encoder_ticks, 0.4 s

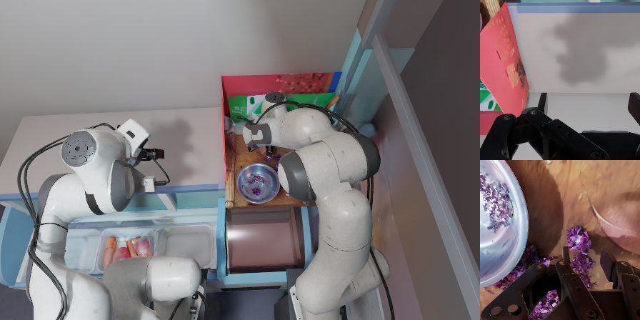R joints 24 25 -9 -118 6 142 105, 573 -106 73, 0 -1 -100, 99 -10 0, 39. L joints 3 -64 9 -160 4 126 4, 345 314 405, 48 0 -88, -3 100 -2, 87. Camera -102 -1 1136, 51 2 -86, 0 -100 -2
2316,2333,1946,702,2113,3663,3244,39,2085,1324,2148,224,2088,3477,2096,87

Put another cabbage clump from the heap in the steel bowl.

2309,2380,1955,700,2126,3712,3234,39,2085,1324,2148,224,2088,3477,2096,87
